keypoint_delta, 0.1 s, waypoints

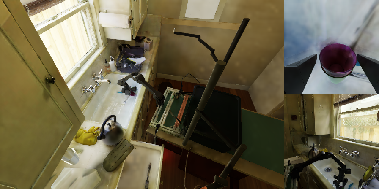R -129 1204 1141, 34 92 17, -93 31 17, 86. Camera 1250, 0 73 68, 100 0 0

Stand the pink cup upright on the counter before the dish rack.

R500507501497500500506498499
